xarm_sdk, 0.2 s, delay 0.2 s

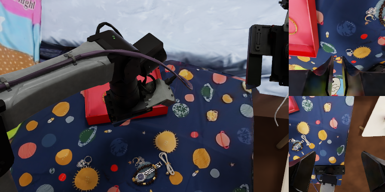R 274 -279 306, 49 0 -87, 0 -100 1, 87. L 261 33 120, 5 -6 -100, -93 -38 -3, 16. Camera -47 -71 708, 55 7 -83, 12 -99 0
right.set_servo_cartesian([274.1, -279.0, 305.9, 179.5, -29.3, 0.4])
right.set_gripper_position(850)
left.set_servo_cartesian([261.5, 33.5, 119.6, -178.3, -4.2, -68.1])
left.set_gripper_position(152)

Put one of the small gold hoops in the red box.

right.set_servo_cartesian([274.0, -279.0, 305.9, 179.5, -29.3, 0.4])
left.set_servo_cartesian([374.9, 78.0, 114.0, -180.5, 0.5, -63.5])
left.set_gripper_position(0)
